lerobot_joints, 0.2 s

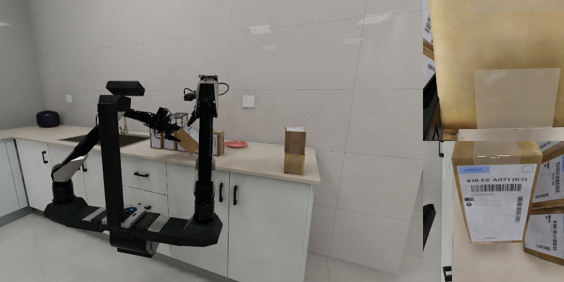R joints 10 98 -112 69 30 -67, 306 -205 237, 39 61 -69, 92 -18 36, 106. L joints -40 133 -117 14 -44 49, 357 -123 136, -2 -94 -35, -92 16 -37, 83. Camera -737 -523 371, 95 20 -22, 21 -98 0
{"right_j1.pos": 9.9, "right_j2.pos": 97.7, "right_j3.pos": -112.4, "right_j4.pos": 69.0, "right_j5.pos": 30.2, "right_j6.pos": -67.1, "right_grip.pos": 100, "left_j1.pos": -40.1, "left_j2.pos": 133.4, "left_j3.pos": -117.0, "left_j4.pos": 13.9, "left_j5.pos": -44.2, "left_j6.pos": 49.2, "left_grip.pos": 78}

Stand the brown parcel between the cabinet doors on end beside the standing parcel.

{"right_j1.pos": 13.2, "right_j2.pos": 96.3, "right_j3.pos": -111.7, "right_j4.pos": 69.1, "right_j5.pos": 23.4, "right_j6.pos": -65.1, "right_grip.pos": 100, "left_j1.pos": -41.5, "left_j2.pos": 134.8, "left_j3.pos": -123.5, "left_j4.pos": 21.3, "left_j5.pos": -40.5, "left_j6.pos": 51.8, "left_grip.pos": 58}
